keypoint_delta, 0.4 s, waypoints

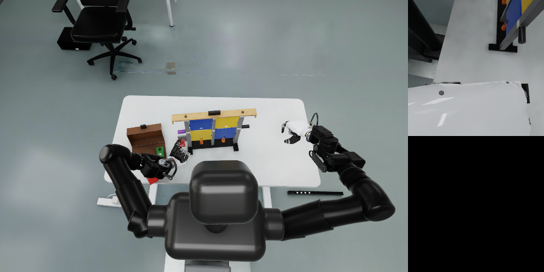R 367 912 483, -50 87 -1, -15 -7 99, 37, tips -54 109 197, -55 181 186, -64 128 153, -84 130 144, -104 131 134. L -133 1084 531, 3 4 100, 0 100 -4, 59, tips 39 112 194, 41 193 191, 56 130 159, 76 134 150, 96 137 141. Camera 1190, -1 88 47, 100 1 0

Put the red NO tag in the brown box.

R500500500501500496499500505t500500500i500499500 L501487487499455502500545498
